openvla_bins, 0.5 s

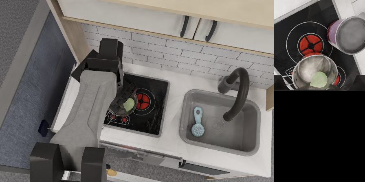R -30 33 736, 2 17 98, 63 -77 12, 44. Camera 816, 0 -36 -93

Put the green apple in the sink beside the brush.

129 131 137 128 128 128 150
